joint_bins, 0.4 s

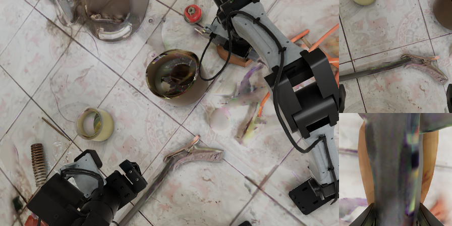R joints -9 124 102 -63 -3 -34, 433 -226 73, 9 4 -100, 42 -91 0, 38. L joints 12 78 97 -84 6 11, 276 208 310, 45 0 -90, 0 -100 0, 98. Camera 118 -82 868, 34 17 -92, -53 -77 -34

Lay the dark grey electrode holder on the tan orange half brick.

128 128 127 129 128 128 0 128 128 128 128 128 128 255
